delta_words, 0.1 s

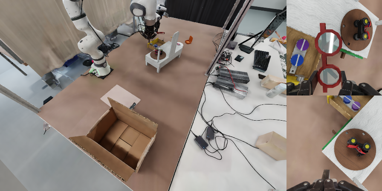R 45 548 1000, 1 97 25, 100 0 -3, 0. L 129 595 1279, -14 87 -47, -35 -49 -80, 45. Camera 864, -1 81 58, 100 2 0

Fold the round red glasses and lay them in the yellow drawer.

R left 43 up 1 near 64 tipnear 11 ccw 2 close 1 L right 18 down 38 away 40 tipaway 10 cw 9 tipright 6 close 40
